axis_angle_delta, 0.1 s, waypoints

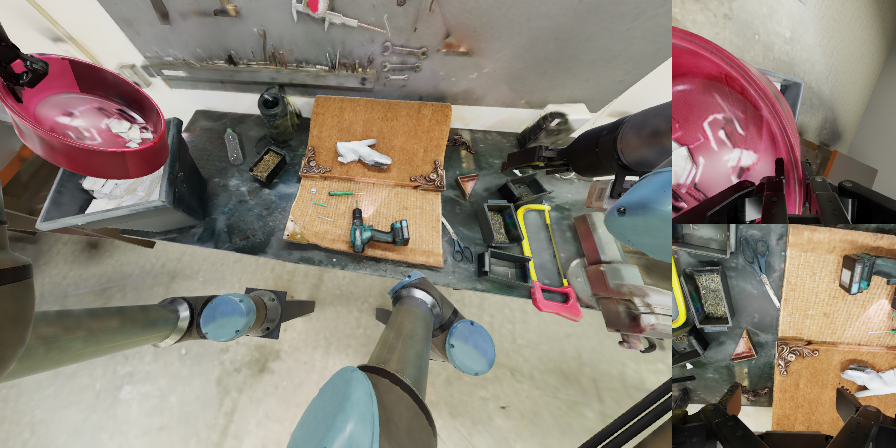R 375 -365 409, 46 1 -89, 0 100 1, 88. L 378 678 552, -15 65 -74, -39 65 65, 18. Camera 72 -3 758, 37 8 -93, 10 -99 -5

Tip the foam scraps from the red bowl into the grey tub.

left position: -1.6 13.3 7.4; rotation: 0.75 0.66 0.00 16.9; gripper: 0.0
